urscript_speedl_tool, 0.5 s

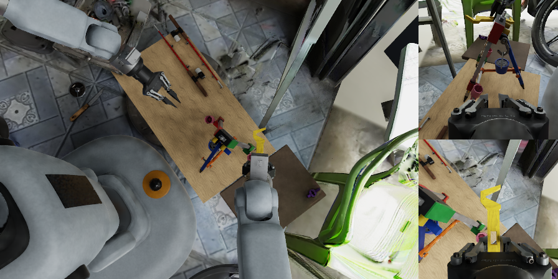R 161 1046 162, 16 87 46, 99 -14 -9, 22. L -103 1064 350, 65 62 -43, -55 0 -83, 19. Camera 1424, 0 98 21, 100 0 0

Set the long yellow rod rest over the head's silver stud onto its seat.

speedl(in_tool([0.098, -0.075, -0.091, 0.09, 0.06, -0.68]), a=5) # right
rq_move(255) # right
speedl(in_tool([0.000, 0.000, 0.000, 0.00, 0.00, 0.00]), a=5) # left
rq_move(205) # left
